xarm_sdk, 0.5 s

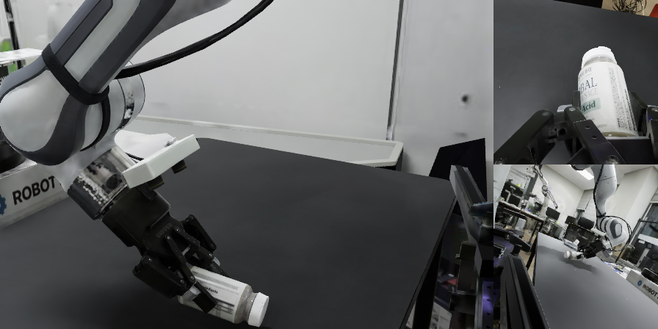R 477 50 51, -76 -3 -65, -8 100 5, 49. Camera 226 554 435, 36 -86 -35, -92 -38 0
arm.set_servo_cartesian([477.1, 50.0, 51.1, 176.0, -49.5, -172.2])
arm.set_gripper_position(472)

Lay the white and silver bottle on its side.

arm.set_servo_cartesian([472.0, 47.3, 33.8, 179.7, -59.5, -173.9])
arm.set_gripper_position(81)
